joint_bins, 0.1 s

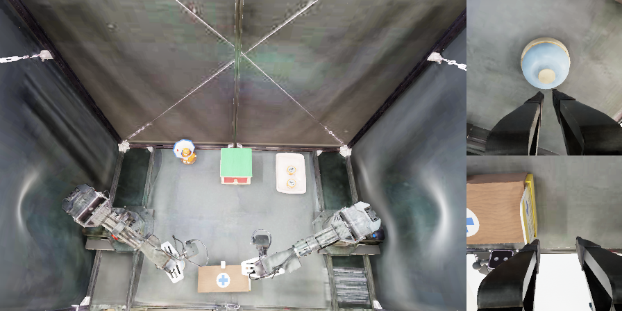R joints 25 10 4 0 76 112, -172 -100 157, -1 1 -100, 4 -100 -1, 30. L joints -33 -6 42 1 56 -64, -148 246 81, 0 1 -100, -87 -49 0, 7. Camera -212 17 1258, 43 -1 -90, 1 -100 1

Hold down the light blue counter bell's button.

128 129 127 128 128 128 103 128 128 128 128 128 128 24
